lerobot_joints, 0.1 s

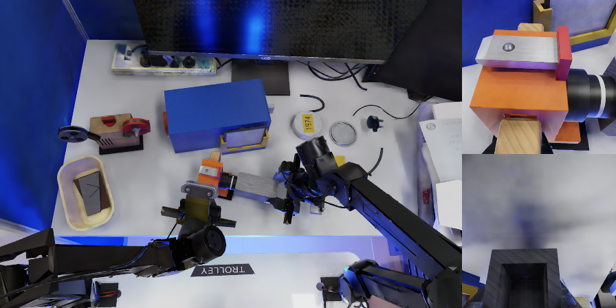R joints 24 76 42 -34 -24 133, 222 -127 60, 11 51 -86, -97 24 2, 46. L joints -74 90 31 12 -51 -40, 217 33 58, 85 -20 -49, -22 -98 2, 24. Camera 7 -2 856, 37 -3 -93, -2 -100 3
{"right_j1.pos": 24.4, "right_j2.pos": 76.2, "right_j3.pos": 42.3, "right_j4.pos": -34.0, "right_j5.pos": -23.6, "right_j6.pos": 132.7, "right_grip.pos": 53, "left_j1.pos": -74.3, "left_j2.pos": 90.0, "left_j3.pos": 31.4, "left_j4.pos": 12.2, "left_j5.pos": -51.1, "left_j6.pos": -40.2, "left_grip.pos": 28}

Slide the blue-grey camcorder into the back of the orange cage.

{"right_j1.pos": 25.6, "right_j2.pos": 77.2, "right_j3.pos": 43.1, "right_j4.pos": -33.0, "right_j5.pos": -22.3, "right_j6.pos": 134.0, "right_grip.pos": 2, "left_j1.pos": -74.3, "left_j2.pos": 90.0, "left_j3.pos": 31.4, "left_j4.pos": 12.2, "left_j5.pos": -51.1, "left_j6.pos": -40.2, "left_grip.pos": 0}
